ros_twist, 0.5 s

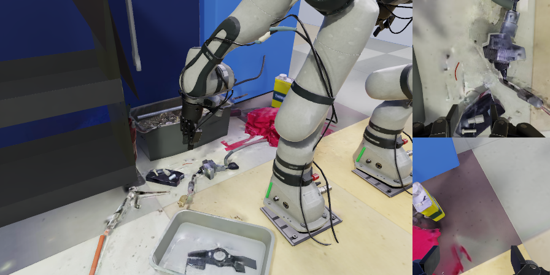R 312 -396 425, 44 -16 -89, -34 -94 0, 89. L 299 456 128, -3 17 -98, -100 0 3, 43. Camera -510 787 724, 75 -38 -54, -45 -89 0

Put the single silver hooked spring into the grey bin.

right_twist: {linear: {x: -0.047, y: -0.160, z: 0.054}, angular: {x: 0.00, y: -0.03, z: -0.43}}
right_gripper: {position: 0.089}
left_twist: {linear: {x: -0.019, y: -0.301, z: 0.066}, angular: {x: 0.00, y: 0.18, z: -0.20}}
left_gripper: {position: 0.052}
